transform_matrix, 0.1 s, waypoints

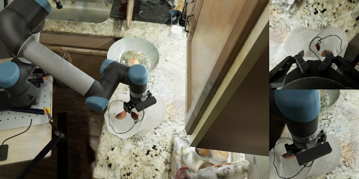R 597 -245 103, 0 0 -100, -94 -33 0, 78. Camera 490 -757 1121, 9 52 -85, 98 -18 0
matrix: 0.333 -0.943 -0.003 0.597 -0.943 -0.333 0.000 -0.245 -0.001 0.003 -1.000 0.103; gripper: 0.078

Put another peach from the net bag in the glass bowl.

matrix: 0.330 -0.944 -0.004 0.595 -0.944 -0.330 0.001 -0.244 -0.002 0.003 -1.000 0.079
